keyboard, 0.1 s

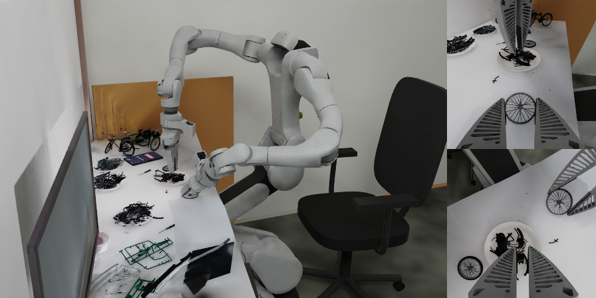R -206 741 1798, 0 100 0, -26 0 -97, 21. L -128 789 1677, -37 64 67, 87 0 49, 60. Camera 809, 0 34 94, 100 0 0

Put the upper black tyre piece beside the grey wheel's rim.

R> f1 s1 x1 L> f1 x3
